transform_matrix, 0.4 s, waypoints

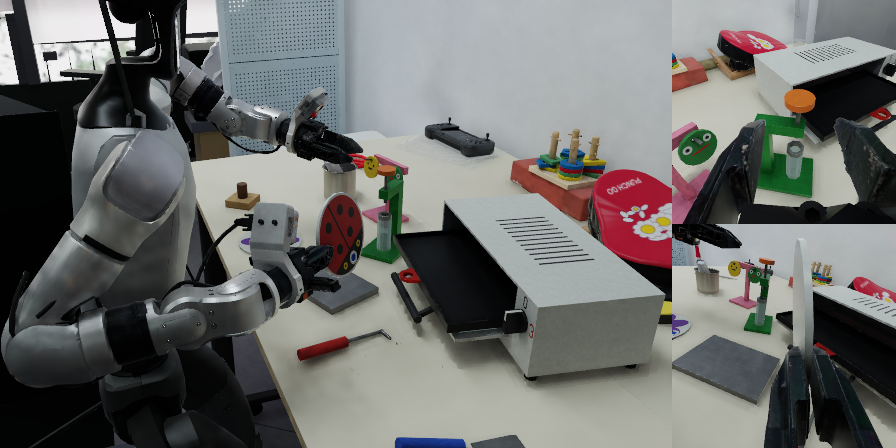R 208 -98 139, 78 63 -4, 62 -75 22, 4. L 343 161 176, 72 -68 -18, -68 -73 2, 49. Camera -17 -776 510, 30 85 -42, 94 -33 0
right matrix: -0.102 0.622 0.776 0.208 0.194 -0.753 0.629 -0.098 0.976 0.215 -0.044 0.139; gripper: 0.004
left matrix: 0.141 -0.685 0.715 0.343 -0.110 -0.729 -0.676 0.161 0.984 0.016 -0.178 0.176; gripper: 0.049

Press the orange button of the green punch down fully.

right matrix: -0.404 0.526 0.748 0.236 0.494 -0.563 0.663 -0.044 0.770 0.638 -0.032 0.140; gripper: 0.000
left matrix: 0.141 -0.685 0.715 0.343 -0.110 -0.728 -0.676 0.161 0.984 0.017 -0.178 0.176; gripper: 0.050
